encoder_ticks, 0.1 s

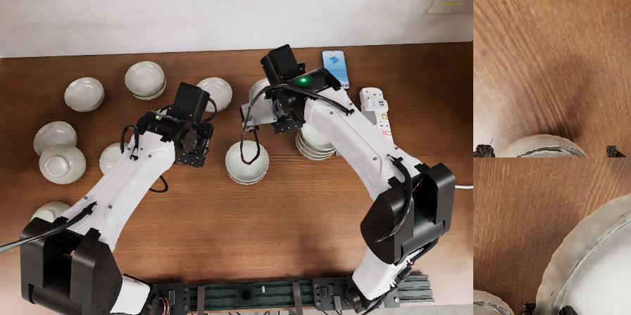R joints 23 112 97 -56 6 -79, 424 -83 149, 35 5 -93, 91 20 35, 10. L joints -22 97 73 -46 0 -91, 357 110 128, 31 -12 -94, 88 -34 33, 52. Camera 66 24 793, 36 0 -93, -4 -100 -1
2312,3321,3152,1415,2114,1146,10,1796,3152,2881,1520,2046,1017,52

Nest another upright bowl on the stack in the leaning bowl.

2388,3146,2996,1412,2084,1069,0,1918,3242,2997,1511,2070,1053,52
